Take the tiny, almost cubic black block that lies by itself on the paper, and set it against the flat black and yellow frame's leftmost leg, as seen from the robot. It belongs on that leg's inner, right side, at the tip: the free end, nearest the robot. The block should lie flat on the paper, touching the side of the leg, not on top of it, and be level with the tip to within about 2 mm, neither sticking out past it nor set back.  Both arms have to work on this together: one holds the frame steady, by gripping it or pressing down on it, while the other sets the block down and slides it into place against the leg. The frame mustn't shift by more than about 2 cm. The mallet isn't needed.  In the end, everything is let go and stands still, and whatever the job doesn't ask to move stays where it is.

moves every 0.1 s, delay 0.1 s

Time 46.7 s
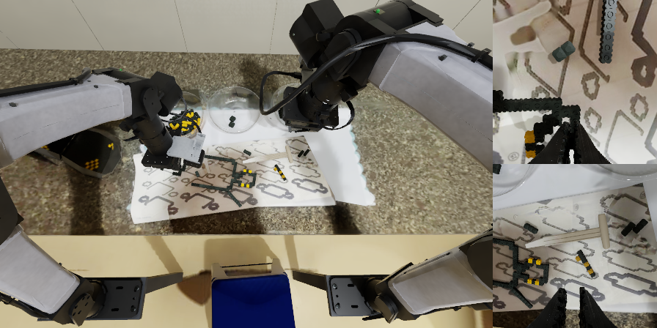C566 R531606319486598514599515494006 L460637306513598485485487402006

R466517501499505499500 L479500501507502501500
R472514501499504499500 L482496503507502501500
R474515500499505499500 L487491506507501502500
R475516499499506498500 L492487507507502502500
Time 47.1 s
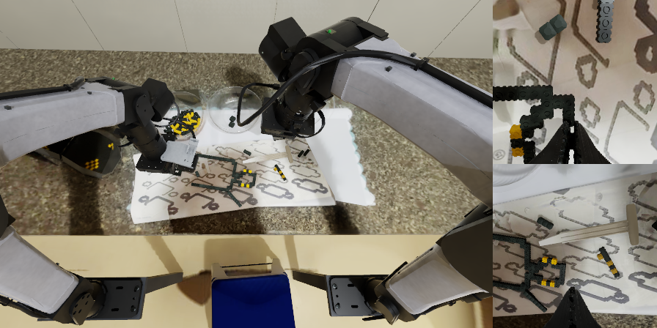C566 R521612317487599510599514493000 L456641305513598486484488402006

R469520496499505498500 L493486506506501502500
R475516497499504498500 L492486505506501502500
R476518496499504498500 L492486504506501502500
R476519496499505497500 L492486504506501502500
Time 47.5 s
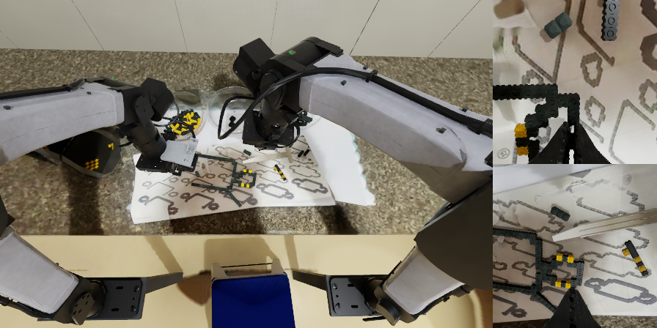C566 R513619313488599507599512491000 L456641306513598487484489402006

R473524493499505497500 L492486503505501502500
R478519494499504497500 L492487503505500502500
R481518494499504497500 L492487502504500502500
R486517497500504497500 L492487502504500502500
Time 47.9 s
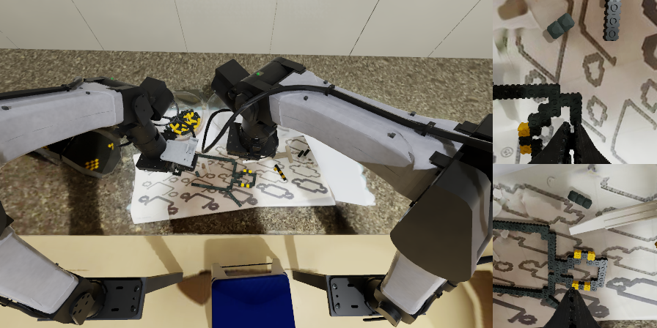C566 R506626310491599504599510489000 L456641306513598488483490402006

R486518497500504496500 L492487502504500502500
R487517497500503496500 L492487502504500502500
R490512498500503497500 L492487502504500502500
R493510501500503497500 L492489502504500502500
